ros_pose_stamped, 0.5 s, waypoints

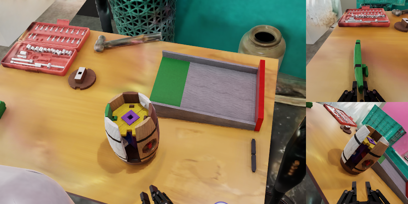R 245 -102 105, 87 42 -25, 49 -68 55, 18. L 347 411 19, 94 4 -34, 4 -100 -2, 11. Camera 12 -202 725, 60 17 -78, 19 -98 -8
right_pose: {position: {x: 0.2453, y: -0.1015, z: 0.1049}, orientation: {x: 0.682, y: 0.400, z: 0.611, w: 0.048}}
right_gripper: {position: 0.0181}
left_pose: {position: {x: 0.3473, y: 0.4105, z: 0.0191}, orientation: {x: -0.819, y: -0.010, z: -0.573, w: 0.018}}
left_gripper: {position: 0.0112}

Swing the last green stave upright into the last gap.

right_pose: {position: {x: 0.2452, y: -0.1015, z: 0.1049}, orientation: {x: 0.681, y: 0.401, z: 0.611, w: 0.047}}
right_gripper: {position: 0.0169}
left_pose: {position: {x: 0.3471, y: 0.4102, z: 0.0404}, orientation: {x: -0.819, y: -0.010, z: -0.573, w: 0.018}}
left_gripper: {position: 0.0000}
